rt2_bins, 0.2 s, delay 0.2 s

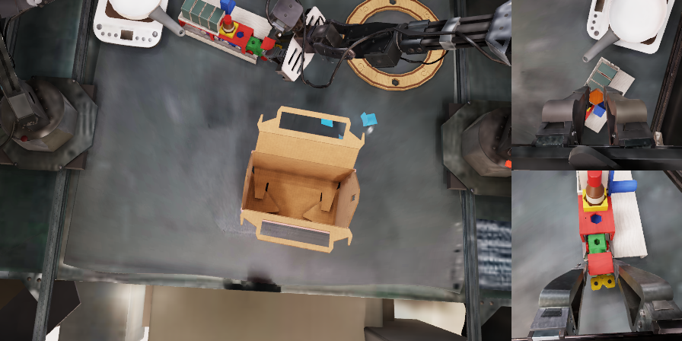R 188 9 62, 28 68 -68, 91 -40 -3, 27. L 245 156 197, -9 23 -97, 98 18 -5, 15. Camera -259 20 928, 20 0 -98, 6 -100 1

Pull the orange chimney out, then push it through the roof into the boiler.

0 128 128 128 128 128 128 255 128 128 128 128 128 128 255
